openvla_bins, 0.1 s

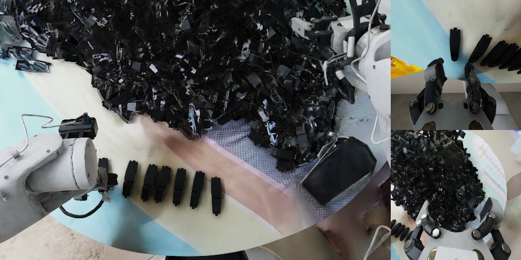R 227 -206 670, -22 -61 76, 96 -28 6, 120. L -202 117 811, 0 25 97, 99 -10 3, 44. Camera 863, 0 -25 -97

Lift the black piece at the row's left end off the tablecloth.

128 128 128 128 128 128 255 128 128 132 128 128 128 92
